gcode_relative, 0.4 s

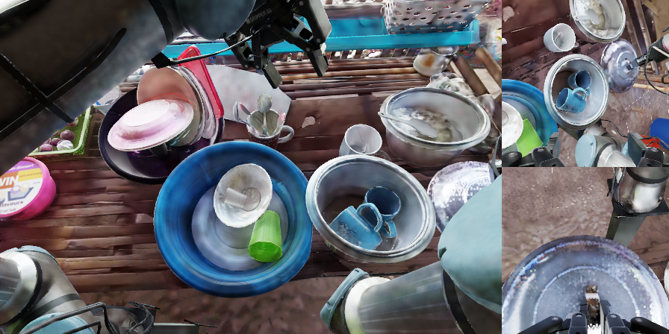R 328 -499 176, -42 5 -90, 12 99 0, 16. L 390 -52 437, -29 -54 -79, -25 -76 60, 75. Camera 66 -17 768, 46 6 -89, 8 -100 -3

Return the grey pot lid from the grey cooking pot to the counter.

T1 G91 G1 X9.1 Y12.2 Z-16.8 A0.0 B0.0 C0.0 S0.1
T2 G91 G1 X0.0 Y0.0 Z0.0 A0.0 B0.0 C0.0 S74.7
